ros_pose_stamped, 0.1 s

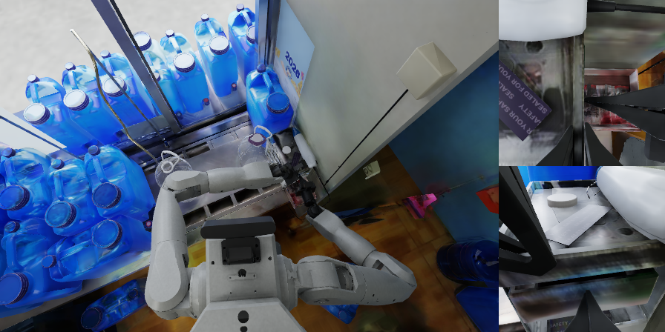R 462 -329 212, 97 15 -18, 15 -99 0, 0. L 468 -294 254, 18 -54 -82, -95 -32 0, 9. Camera 73 -28 1518, 34 -2 -94, -9 -100 -1
right_pose: {position: {x: 0.4616, y: -0.3292, z: 0.2119}, orientation: {x: -0.766, y: -0.059, z: -0.638, w: 0.048}}
right_gripper: {position: 0.0000}
left_pose: {position: {x: 0.4683, y: -0.2942, z: 0.2539}, orientation: {x: 0.775, y: -0.557, z: 0.243, w: 0.175}}
left_gripper: {position: 0.0092}

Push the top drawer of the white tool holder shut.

right_pose: {position: {x: 0.4707, y: -0.3275, z: 0.2127}, orientation: {x: -0.769, y: -0.055, z: -0.634, w: 0.049}}
left_pose: {position: {x: 0.4688, y: -0.2944, z: 0.2538}, orientation: {x: 0.775, y: -0.557, z: 0.244, w: 0.175}}
left_gripper: {position: 0.0000}
